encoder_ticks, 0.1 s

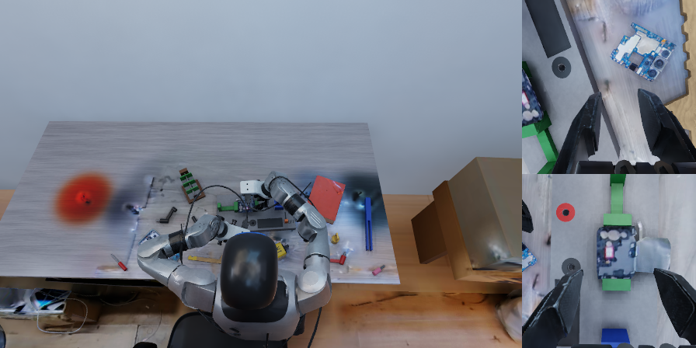R joints -76 -18 51 36 8 32 70, 340 29 78, -3 50 -86, 100 8 1, 66. L joints -51 69 -58 -39 -13 42 -53, 213 79 48, 5 -41 -91, -95 27 -18, 32. Camera -99 -28 1049, 50 3 -87, 2 -100 -2
1178,1841,2633,2463,2144,2412,2843,66,1464,2839,1385,1610,1902,2521,1440,32

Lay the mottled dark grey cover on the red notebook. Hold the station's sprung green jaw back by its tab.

1178,1841,2633,2463,2144,2412,2844,66,1654,2906,1540,1547,1776,2533,1684,32
